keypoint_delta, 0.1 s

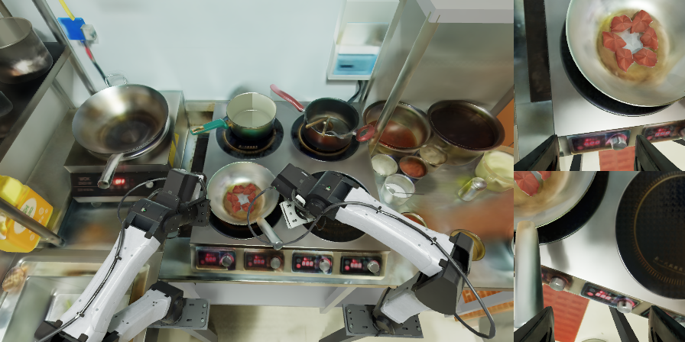R 112 710 358, -4 93 37, 94 -9 32, 61. L -163 714 368, 16 84 52, 98 -9 -16, 50. Camera 1083, -1 82 57, 100 1 0

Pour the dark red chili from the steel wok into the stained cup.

R464519506497499493487504497 L460492502523488495539485522
